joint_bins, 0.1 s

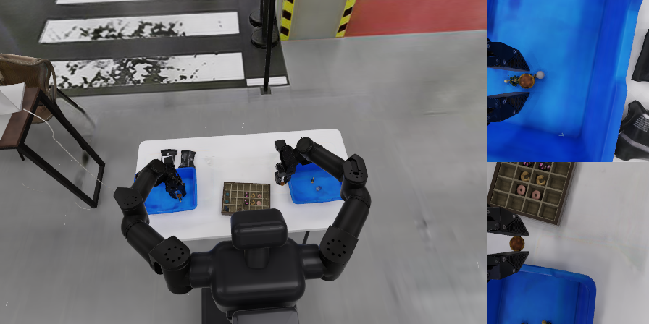R joints -81 -38 95 -72 -145 60 -57, 468 -191 118, 1 0 -100, 17 -99 0, 23. L joints -70 44 -88 -55 132 57 43, 471 341 24, 0 0 -100, 22 -98 0, 32. Camera -160 44 1437, 50 -3 -87, -7 -100 0

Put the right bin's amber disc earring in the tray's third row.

132 138 128 128 122 112 120 31 128 127 128 129 127 128 127 80
